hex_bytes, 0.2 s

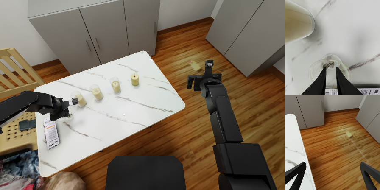R 288 509 396, 7 53 85, 99 -12 0, 99. L -404 639 252, 3 99 11, 41 9 -91, 17. Base. Camera 686, 0 87 50, 100 0 0

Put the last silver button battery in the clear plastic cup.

8008008008008008000238847E16D98137D77F0D4C800800800
